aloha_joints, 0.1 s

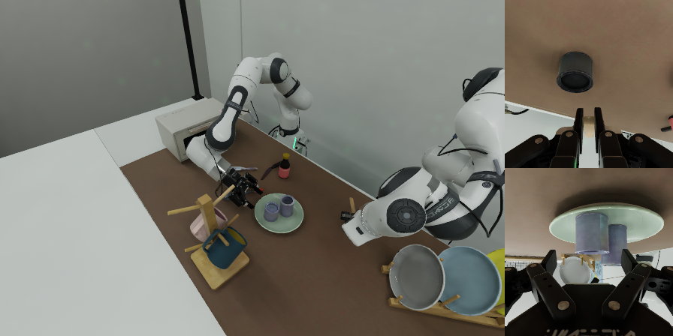R joints -1 37 17 -91 49 107 57, 582 -64 81, -33 77 -55, -92 -40 0, 81. L joints -8 3 -5 -119 -23 95 -35, 416 254 133, -48 -33 -82, 56 -83 1, 14. Camera 993 370 787, -49 -56 -66, -75 66 0
[-0.131, 0.046, -0.087, -2.078, -0.394, 1.661, -0.606, 0.16, -0.015, 0.653, 0.291, -1.584, 0.851, 1.870, 0.996, 0.93]

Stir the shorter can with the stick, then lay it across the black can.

[-0.094, 0.192, -0.065, -2.060, -0.427, 1.623, -0.507, 0.01, -0.011, 0.629, 0.283, -1.607, 0.851, 1.872, 1.010, 0.93]
